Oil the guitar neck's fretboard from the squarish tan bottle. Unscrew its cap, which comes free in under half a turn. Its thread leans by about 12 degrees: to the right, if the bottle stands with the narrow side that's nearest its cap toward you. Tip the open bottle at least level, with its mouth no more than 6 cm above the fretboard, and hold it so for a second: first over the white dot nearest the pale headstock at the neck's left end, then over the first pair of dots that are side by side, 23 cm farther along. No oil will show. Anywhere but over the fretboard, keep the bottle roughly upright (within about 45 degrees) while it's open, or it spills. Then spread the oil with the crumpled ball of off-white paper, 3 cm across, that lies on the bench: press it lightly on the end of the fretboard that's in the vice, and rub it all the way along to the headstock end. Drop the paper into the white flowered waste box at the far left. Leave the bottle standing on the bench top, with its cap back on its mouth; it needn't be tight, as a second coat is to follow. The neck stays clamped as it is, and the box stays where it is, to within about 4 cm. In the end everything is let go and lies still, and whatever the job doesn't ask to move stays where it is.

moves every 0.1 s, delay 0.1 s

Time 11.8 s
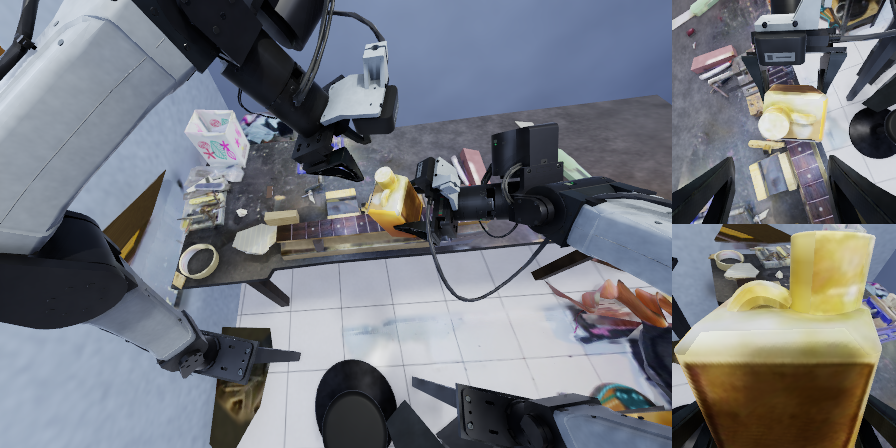C559 R521592317416547529523483596081 L505561317561579505478523405063

R495481496506495504490
R495481497506495504490
R496482497506496504490
R497483499505497503490
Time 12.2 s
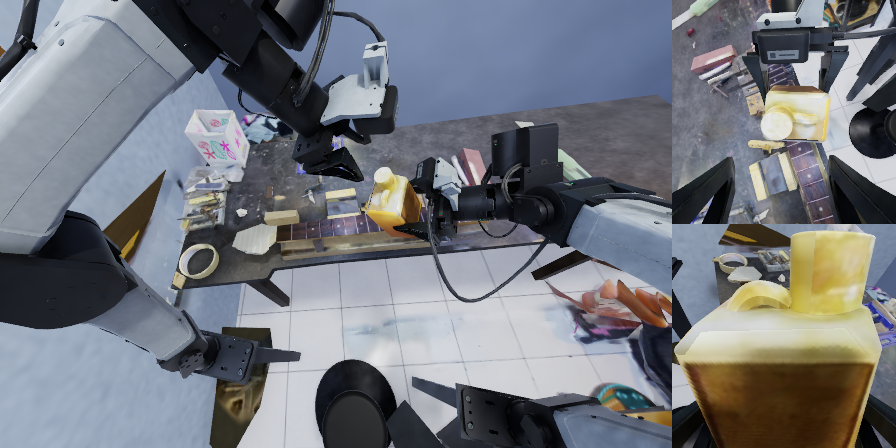C559 R521591316415545527521482596081 L505561317561579505478523405063

R498486500504499502490
R499488501503500501490
R500490502
R500493502
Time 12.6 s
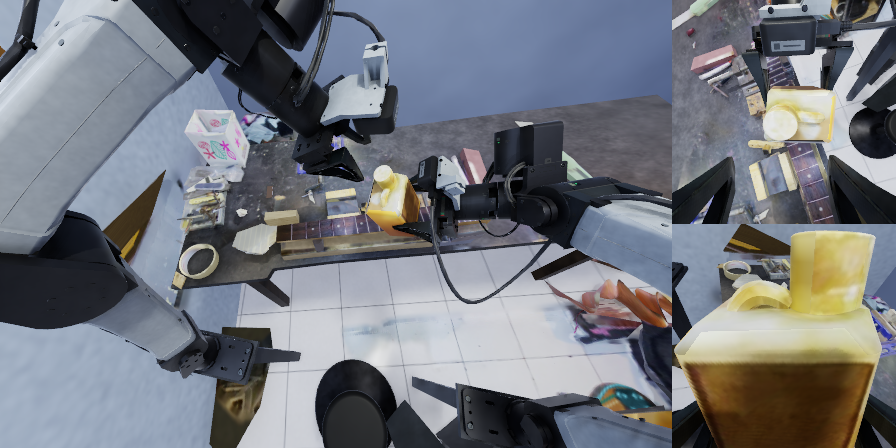C559 R520589315413543527520480596081 L505561317561579505478523405063

R500496502
R500498502
R500499502
hold
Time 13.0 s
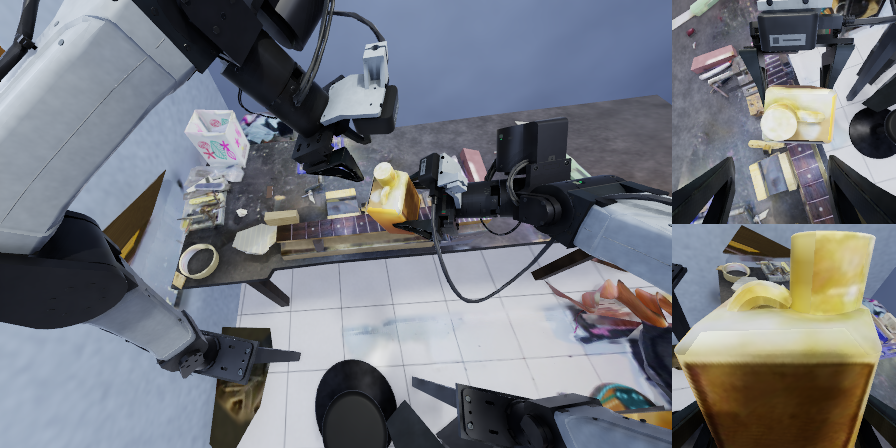C559 R520587315413542527520479596081 L505561317561579505478523405063

hold
hold
hold
L507504501499501500500
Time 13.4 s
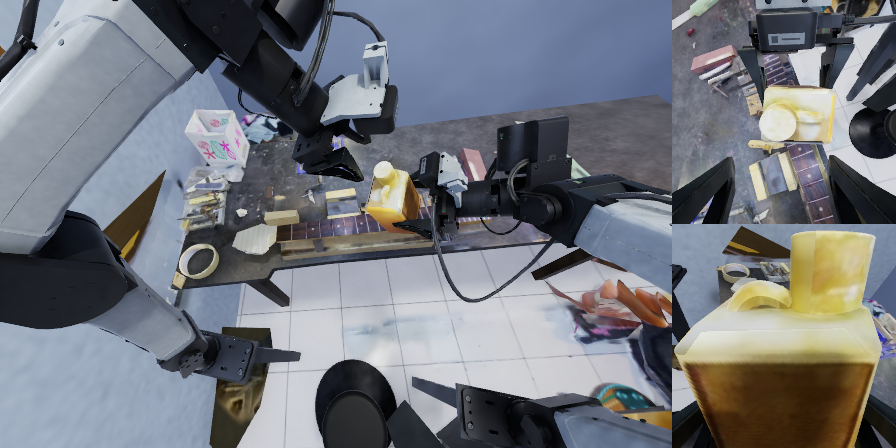C559 R520587316413542527520479596081 L505561317561579505478523405063

L514508503497501501500
L512508502497501501500
L511511501497500501500
L510508499
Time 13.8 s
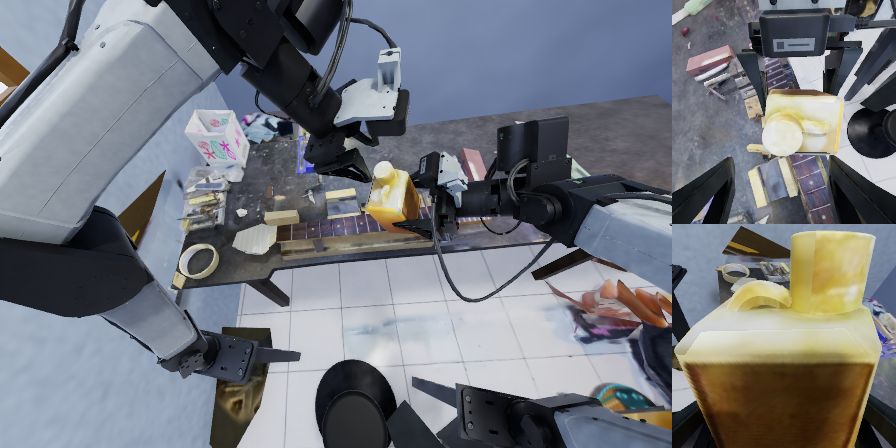C559 R520587316413542527520479596081 L509564318560580503477520405063

L511508499
L509511500498500500500
L506514501497500501500
L505516501497500502500
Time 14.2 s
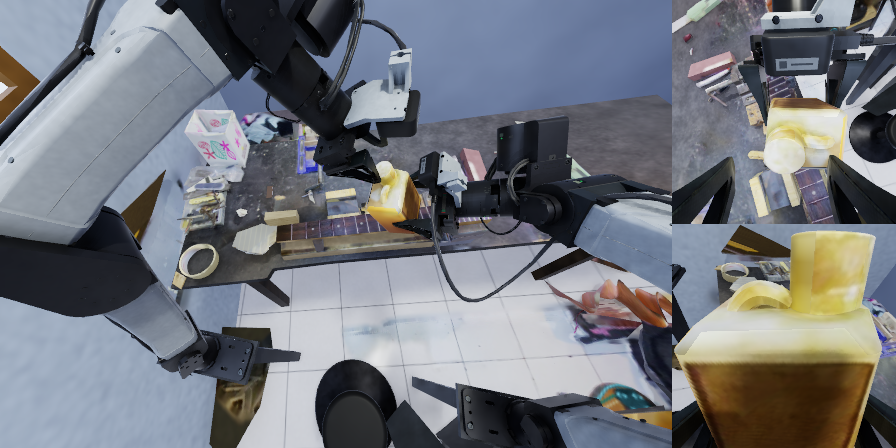C559 R520587316414542528520479596081 L512564318562579503477521405063

L505517500497500502500
L505516499
L504515498
L503513499
